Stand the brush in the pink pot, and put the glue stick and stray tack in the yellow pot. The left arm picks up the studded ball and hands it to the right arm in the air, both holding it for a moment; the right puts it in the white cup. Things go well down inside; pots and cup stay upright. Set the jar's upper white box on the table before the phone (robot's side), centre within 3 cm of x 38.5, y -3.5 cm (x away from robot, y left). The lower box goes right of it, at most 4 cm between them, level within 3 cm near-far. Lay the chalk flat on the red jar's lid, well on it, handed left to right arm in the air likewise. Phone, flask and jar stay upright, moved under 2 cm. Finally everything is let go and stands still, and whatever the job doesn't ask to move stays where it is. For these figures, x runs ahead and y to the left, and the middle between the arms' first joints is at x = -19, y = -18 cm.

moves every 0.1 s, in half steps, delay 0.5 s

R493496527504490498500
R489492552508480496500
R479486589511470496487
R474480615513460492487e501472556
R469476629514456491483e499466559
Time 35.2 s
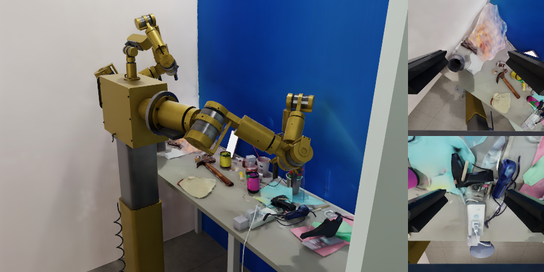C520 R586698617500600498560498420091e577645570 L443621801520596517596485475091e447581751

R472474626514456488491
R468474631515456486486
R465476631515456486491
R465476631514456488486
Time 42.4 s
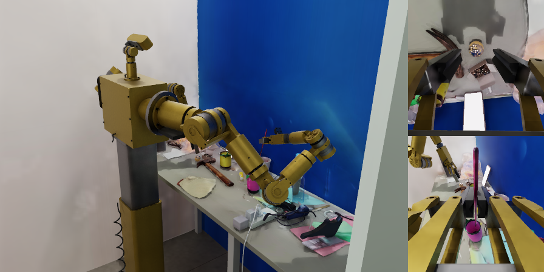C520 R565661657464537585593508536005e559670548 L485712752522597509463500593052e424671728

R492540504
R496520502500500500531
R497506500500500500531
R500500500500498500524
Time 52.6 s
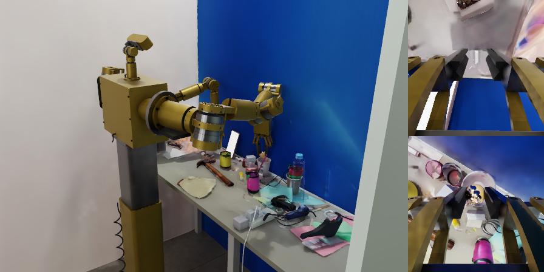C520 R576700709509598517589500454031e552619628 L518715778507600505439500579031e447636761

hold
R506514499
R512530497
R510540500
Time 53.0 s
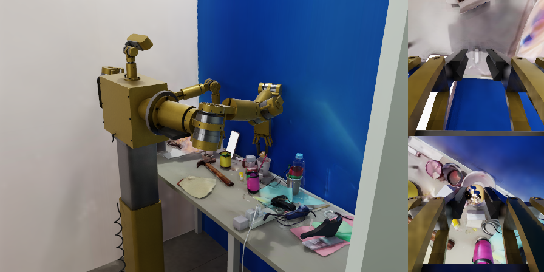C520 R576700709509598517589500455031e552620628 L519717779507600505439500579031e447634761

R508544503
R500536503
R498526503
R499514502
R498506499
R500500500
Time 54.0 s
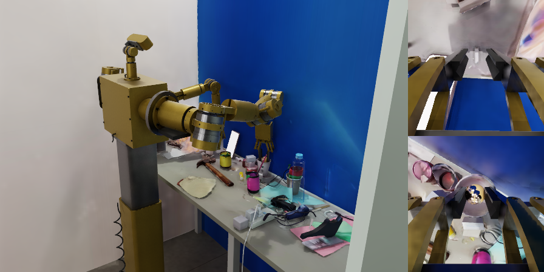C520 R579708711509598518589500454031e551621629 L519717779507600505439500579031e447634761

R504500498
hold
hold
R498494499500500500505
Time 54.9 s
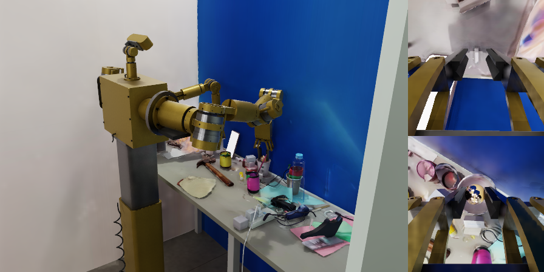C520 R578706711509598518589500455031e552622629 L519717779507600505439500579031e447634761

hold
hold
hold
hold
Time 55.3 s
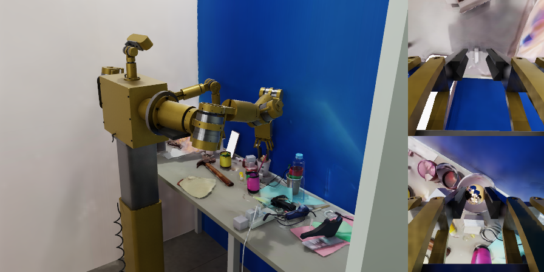C520 R578706710509598518589500455032e552622628 L519717779507600505439500579031e447634761

hold
hold
R501500498500500500486
R500500500500500500486
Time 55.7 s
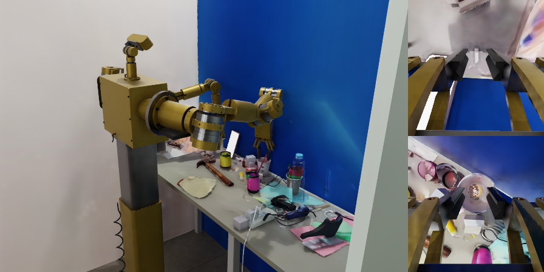C520 R578706710509598518589500455039e552622628 L519717779507600505439500579031e447634761

R500500500500500500492
hold
hold
hold
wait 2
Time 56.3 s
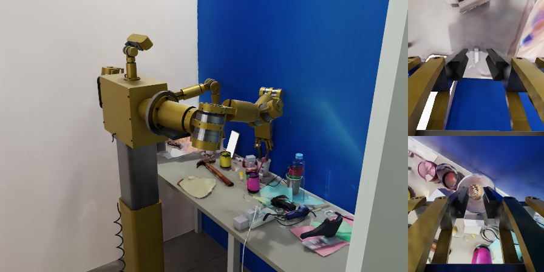C520 R578705710509598518589500455025e552622628 L519717779507600505439500579031e447634761

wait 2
R496474495 L501522498500500500489
R496446489 L502542497500500500489
R461438496512510514500 L498542496500500500492
R423438503523520527500 L497538498
R408450499527522535500 L498522499
R393456503530524544500 L498506499
R392462502528524546500
R396464500524524545500
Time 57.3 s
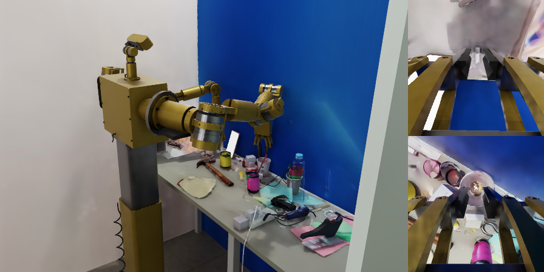C520 R575698709507598520588503453025e554623626 L520721779508600506439500579020e447635761

R422478497515516533500
R447486498511510523500
R476494499504504511500
R496502499
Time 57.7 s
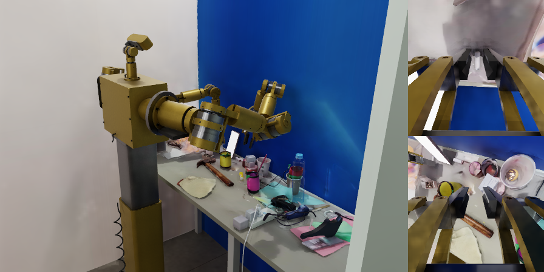C520 R553685711485590541572538443025e560635617 L520725779507600506439500579020e446637761

hold
hold
hold
L498502499
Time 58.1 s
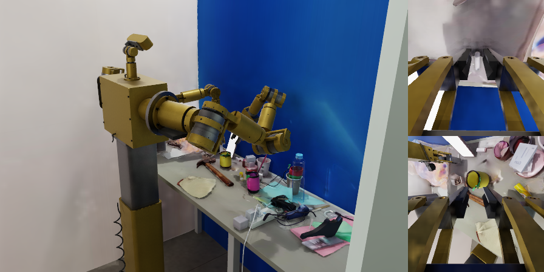C520 R537680711470580552555559441025e559647611 L520725779507600506439500579020e446637761

L497502498
L498502499500498500500
L498504499
L498504499
L498506499
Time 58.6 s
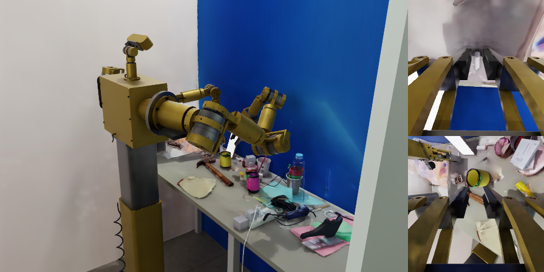C520 R537680711470580552554559441025e558648611 L520725779508600506439500579020e446637761

L500504500
L499504502
L497504500
L498506499
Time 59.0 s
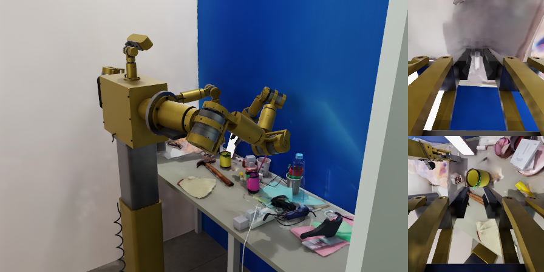C520 R537680711470580552555559441025e558648611 L520725779508600506438500578020e446637761

L500506500
L500504500
L498504499
L498504499
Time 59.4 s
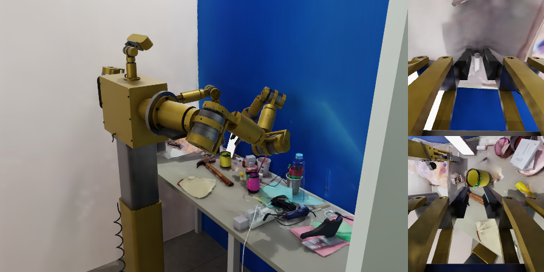C520 R537680711470580552554559441025e558648611 L520726779508600506438500578020e446638761

L500506500
L500500500
L500500500
L500502500
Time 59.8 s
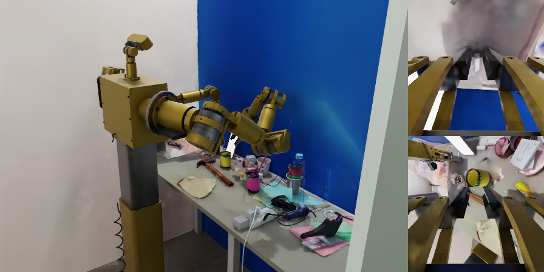C520 R537680711470580552554559441025e558648611 L520727779507600506438500578020e446638761

hold
hold
hold
hold
L498498499
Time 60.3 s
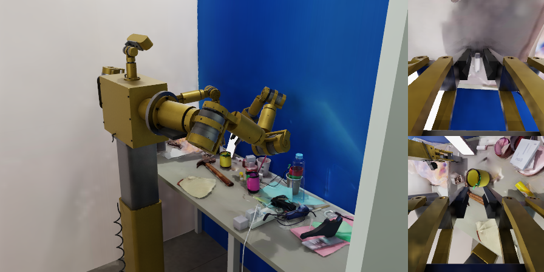C520 R537680711470580552554559441025e558648611 L520727779508600506438500578020e446638761

hold
L500500500500500500480
L498498499500500500480
L501498498500500500490
L500500500500500500494
L500498500500500500494
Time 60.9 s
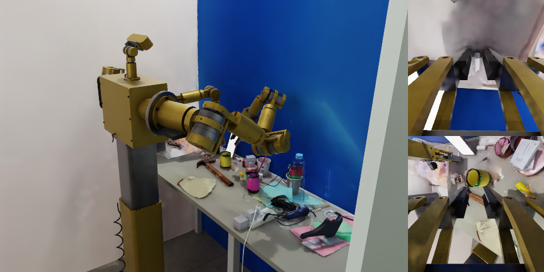C520 R537680711470580552554559441025e558648611 L520727779508600506438500578020e446638761

L498498499500500500494
hold
hold
hold
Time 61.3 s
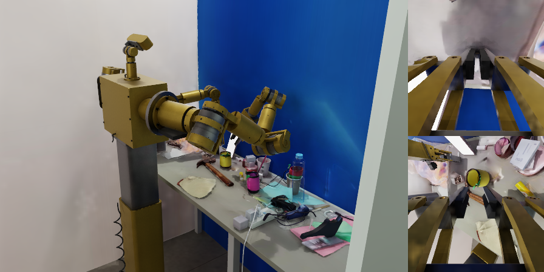C520 R537680711470580552554559441025e558648611 L520727779508600506438500578007e446638761

hold
L500476500
L500454500
L507422490496500495494
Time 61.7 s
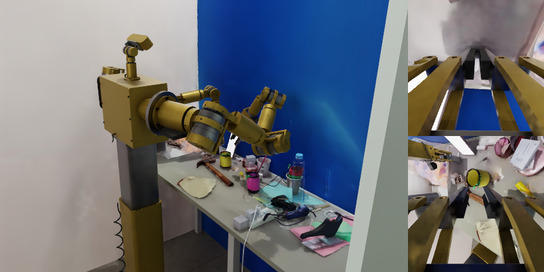C520 R537680711470580552554559441025e558648611 L520727779508600506438500578007e446638761

L508398479493500492494
L511390458488500486494
L515390436483500480494
L516406417476500475494
L516420405471500471494
L515448389467500468494
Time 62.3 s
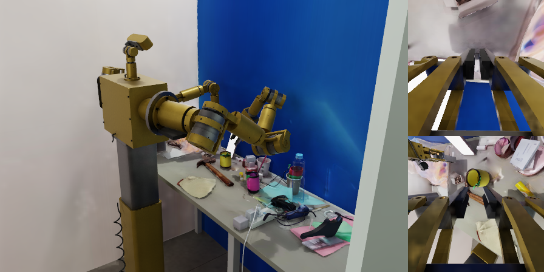C520 R537680711470580552554559441025e558648611 L518716778508600504437502578007e446638761

L516476377463500465494e468580436
L513496371462500467494e455592422
L512506362461500466494
L507510366461502469494
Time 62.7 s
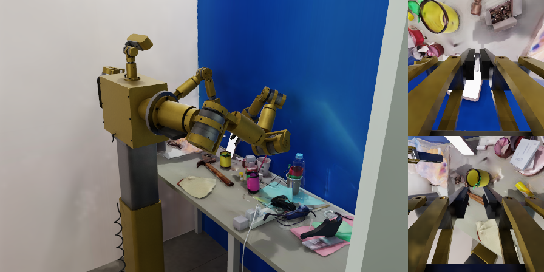C520 R537680711470580552554559441025e558648611 L522692763524596488440524576007e445640758

L504512374461502471494
L501512404471500479494
L497514430480500487494e445548474
L499508462489502494494e469530502
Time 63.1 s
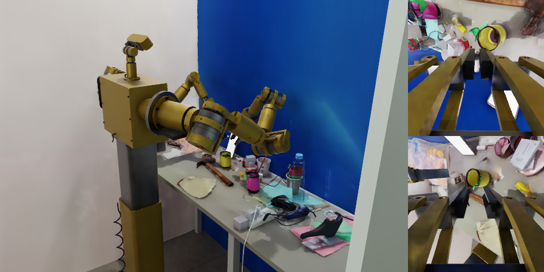C520 R537680711470580552555559441025e558648611 L526686736548580464451558565007e438655746

L494512495
hold
hold
hold
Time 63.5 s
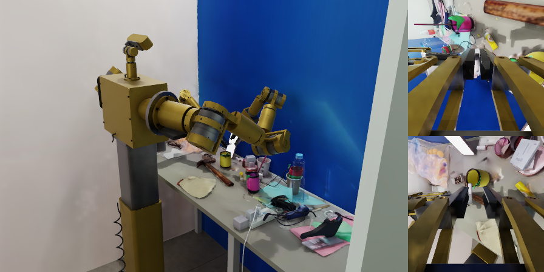C520 R537680711470580552555559441025e558648611 L528686713562558446466581548007e426669731

R489512504496498505500
R480524507494494508500
R480526510495496506500
R485524514
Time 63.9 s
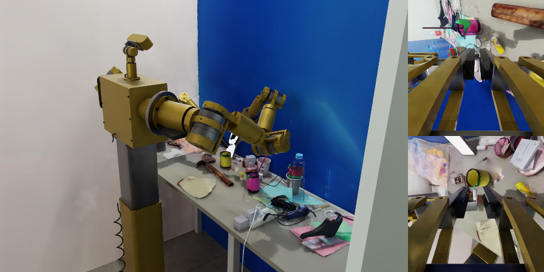C520 R537680711470580552555559441025e558648611 L528686710562555444468583545007e423672731

R486520512
R489518512
R494510505499498502475
R497502500499498502475
R500500500500500500487
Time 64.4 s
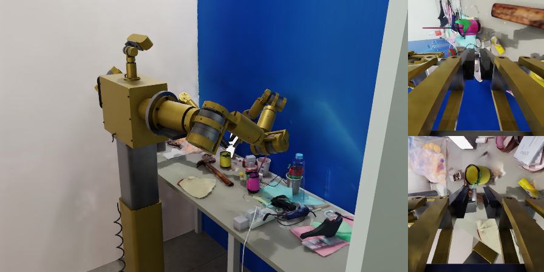C520 R535684712466580549553560440025e557648613 L528686710562555444468583545007e423672731

R500500500500500500493
R500500500500500500493
R500500500500500500493
hold
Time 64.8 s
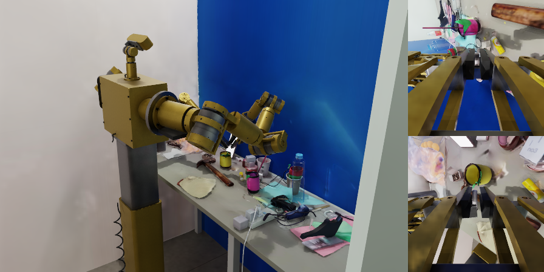C520 R533687714465580549553560440010e555649614 L528686710562555444467583545007e423672731

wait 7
L500500500500500500516
L500500500500500500516
L500500500500500500513
L500500500
hold
hold
hold
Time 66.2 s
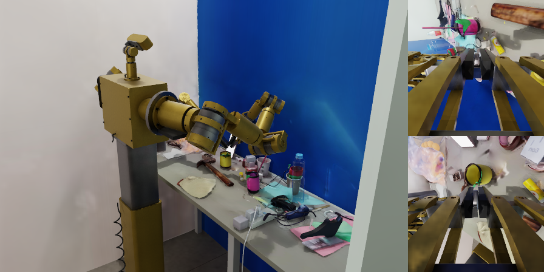C520 R533687715465580549553560440008e555649614 L528687710562555444467583546014e423672731

L488492509
L479482519
L479480522
L481480523e494510535
L489488514e492510531
L497504510
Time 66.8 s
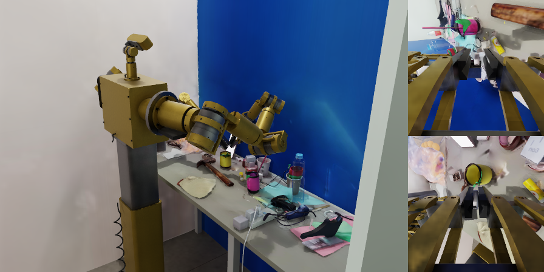C520 R533687715465580549553560440008e555649614 L528686710562555444467583546021e423672731

hold
hold
hold
R515500486500490490493
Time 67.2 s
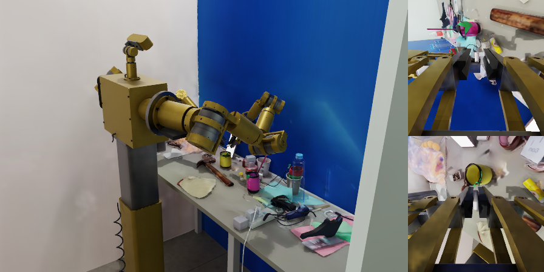C520 R533687715465580549553560440008e555649614 L523683714562555444467583545021e422673735

R530500473501478478493
R555498456501464468493
R572498443500452460493
R576496441499452462493
R573496442497452463493
R574496443497450463493
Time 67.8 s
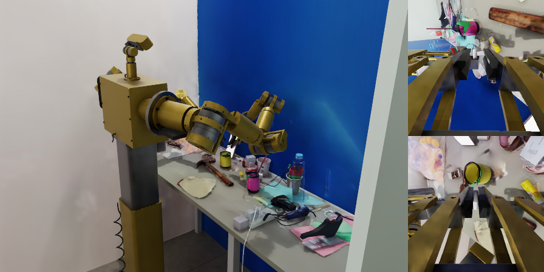C520 R534688713466581547560557444008e556647613 L523683714562555444467583545021e422673737

R574496443496450465493
R573496442493450465493
R574496440492448467493
R558496456493460475493
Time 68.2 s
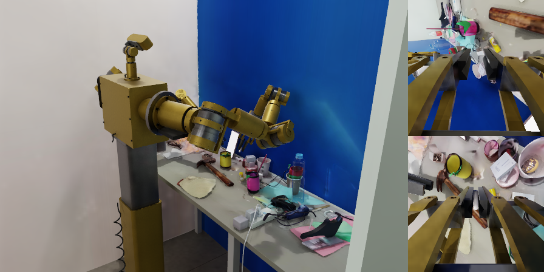C520 R548688701475590536589536472008e563639611 L523683714562555444467583545021e422673737

R541498468495474484493
R519498484496488492493
R506498495
hold
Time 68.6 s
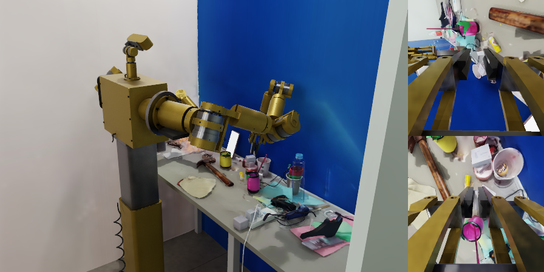C520 R563688688487596525599510512008e568632607 L523683714562555444467583545021e422673737

hold
hold
L518506499517500497506
L534512498534500495506
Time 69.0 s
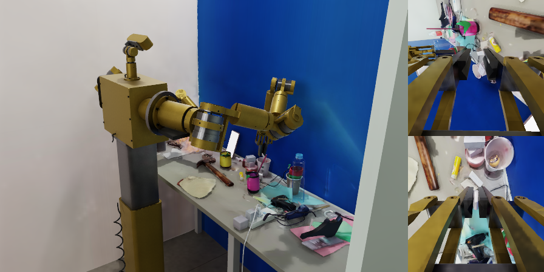C520 R570688682494598520596500528008e571628605 L523683714562555444467583545021e422673736

L554514495551504495514
L569518491564506498512e542466506
L576516489570506499517e554452508
L575518493572508501512
L575514493569510504512
L574512487568510508507
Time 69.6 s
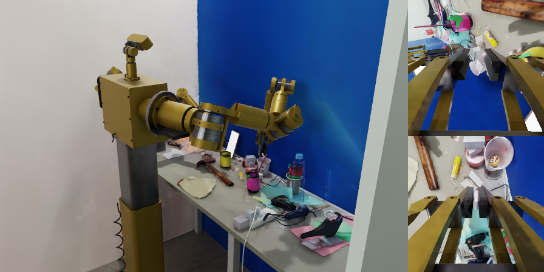C520 R570688682494598520596500528008e571628605 L528686715563563455468574559027e424671736

L560504487551508508500e557404470
L541498485535506506500e542416476
L523494502520504503500
L507492498
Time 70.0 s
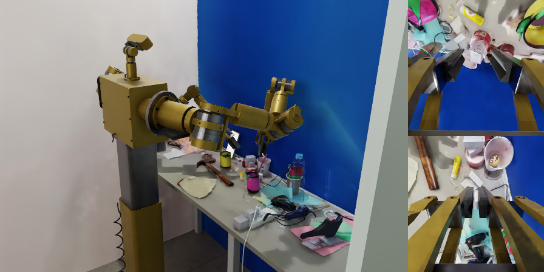C520 R570688682494598520596500528008e571628605 L544692715561579490471534589045e435661734

hold
hold
hold
L509520502
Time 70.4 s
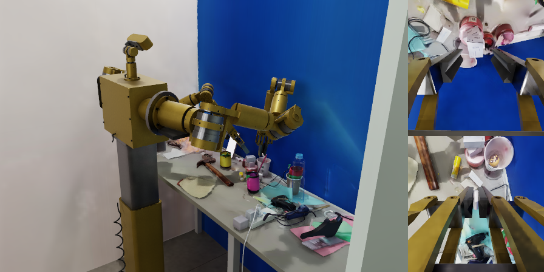C520 R570688682494598520596500528008e571628605 L554694714557581515474501597049e445645728

L519542501
L519550501
L518550503
L515546503
L512540504
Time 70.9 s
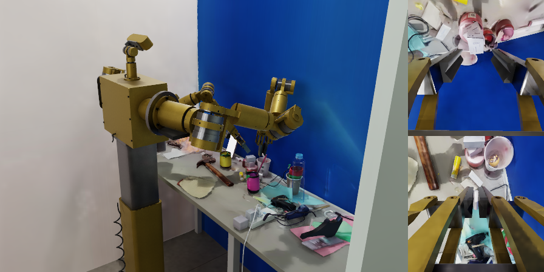C520 R570688682494598520596500528008e571628605 L556694714557580516474499597049e446643728

L504520501499500502460e507494508
L498502499500500500460e506496512
L501494506503500500462
L498496503502500501468
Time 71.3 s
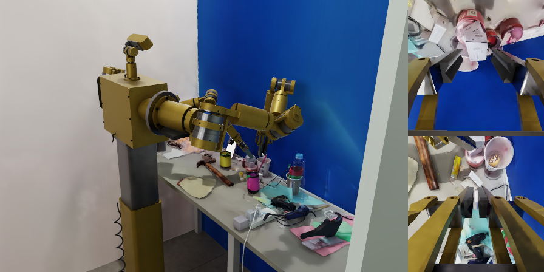C520 R570688682494598520596500528008e571628605 L560703714557580516475499597049e446643727

L500496500500500500468
L500498500500500500468
L500482500
L500468500
